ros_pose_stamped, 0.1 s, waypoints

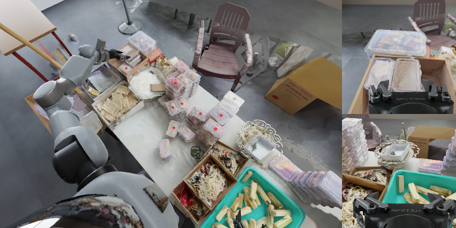R 302 -340 249, 79 22 -58, 25 -97 -2, 102. L 489 822 225, 77 14 -62, 18 -98 0, 71. Camera 131 -9 1067, 29 30 -91, 72 -69 0
right_pose: {position: {x: 0.3021, y: -0.3401, z: 0.2495}, orientation: {x: -0.883, y: -0.106, z: -0.453, w: 0.068}}
right_gripper: {position: 0.1018}
left_pose: {position: {x: 0.4890, y: 0.8220, z: 0.2253}, orientation: {x: -0.896, y: -0.081, z: -0.435, w: 0.037}}
left_gripper: {position: 0.0713}

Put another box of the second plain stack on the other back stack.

left_pose: {position: {x: 0.4749, y: 0.8161, z: 0.2553}, orientation: {x: -0.898, y: -0.071, z: -0.434, w: 0.033}}
left_gripper: {position: 0.0708}
